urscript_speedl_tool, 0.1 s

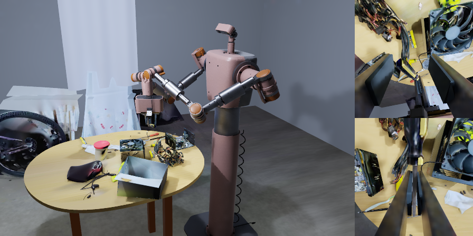R -166 696 1795, 10 96 -25, -92 0 -38, 4. L -149 638 1683, 1 98 20, -100 0 4, 43. Camera 872, 0 34 94, 100 0 0

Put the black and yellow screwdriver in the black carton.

speedl(in_tool([0.114, -0.003, -0.002, -0.31, 0.13, 0.96]), a=5) # right
rq_move(255) # right
speedl(in_tool([-0.009, -0.004, 0.054, 0.00, 0.00, 0.00]), a=5) # left
rq_move(114) # left
